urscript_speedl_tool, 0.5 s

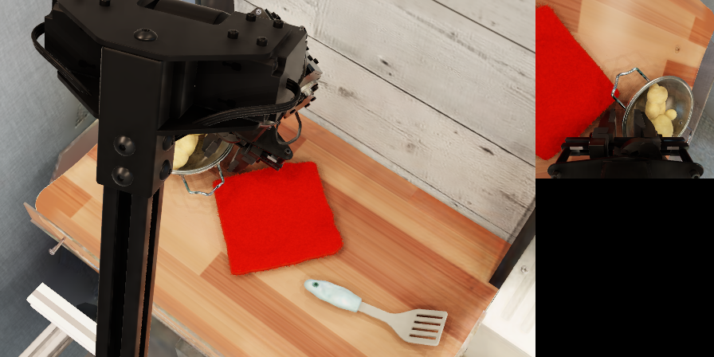R -39 595 392, -37 92 15, -84 -40 37, 20. Camera 618, 0 86 52, 100 0 0

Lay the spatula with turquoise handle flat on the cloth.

speedl(in_tool([0.002, -0.005, -0.044, 0.06, -0.02, 0.21]), a=5)
rq_move(151)
